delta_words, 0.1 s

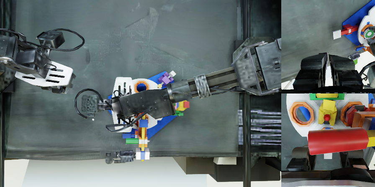R -12 761 -11, -9 100 0, -2 0 -100, 38. L -181 679 32, 27 91 -31, 94 -32 -14, 0. Camera 852, 6 100 3, 100 -6 0

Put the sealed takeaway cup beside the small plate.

R right 0 tipaway 0 close 37 L left 12 up 3 away 8 tipaway 5 cw 10 tipright 1
